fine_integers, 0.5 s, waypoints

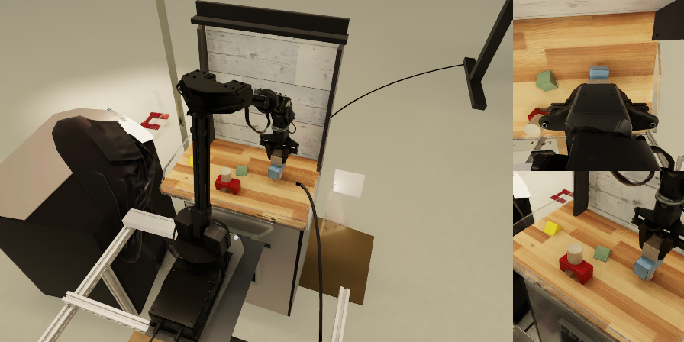R 303 -66 83, 3 0 -100, -7 -100 -1, 29. Camera -326 -215 666, 68 22 -70, 31 -95 0
30310,-6560,8330,-31345,1035,-433,2906

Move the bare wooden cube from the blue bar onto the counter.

30215,-6456,10546,-31317,994,-74,0
